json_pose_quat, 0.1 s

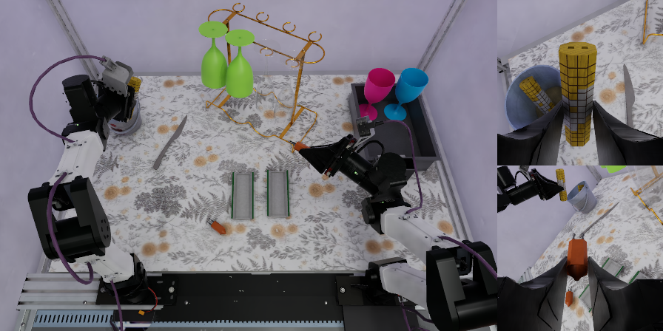R 288 -123 227, 65 76 9, 61 -44 -66, 20. L 471 354 204, 90 -26 -36, -35 -91 -23, 30. Camera -173 11 945, 50 1 -86, 1 -100 -1
{"right": {"position": [0.288, -0.123, 0.227], "rotation": [0.526, -0.672, -0.047, -0.519], "gripper": 0.020}, "left": {"position": [0.471, 0.354, 0.204], "rotation": [0.008, 0.796, -0.215, 0.566], "gripper": 0.030}}

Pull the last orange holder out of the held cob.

{"right": {"rotation": [0.526, -0.671, -0.047, -0.520], "gripper": 0.000}, "left": {"position": [0.501, 0.380, 0.231], "rotation": [-0.033, 0.764, -0.089, 0.638], "gripper": 0.015}}
